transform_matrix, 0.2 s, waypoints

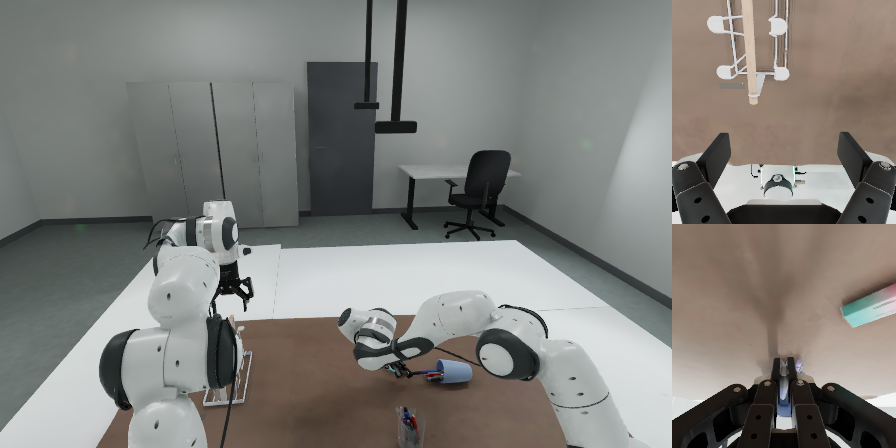R 524 -144 44, 2 -67 -75, 100 2 1, 9. L 513 436 337, -15 -3 -99, 5 -100 3, 88. Camera -411 180 976, 93 -7 -36, -7 -100 0
right matrix: -0.012 1.000 0.019 0.524 0.745 0.022 -0.666 -0.144 -0.667 0.006 -0.745 0.044; gripper: 0.009
left matrix: 0.987 0.051 -0.151 0.513 0.047 -0.998 -0.035 0.436 -0.152 0.027 -0.988 0.337; gripper: 0.088

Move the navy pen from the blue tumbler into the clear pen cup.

right matrix: -0.051 0.998 -0.028 0.521 0.789 0.024 -0.614 -0.105 -0.612 -0.053 -0.789 0.080; gripper: 0.000
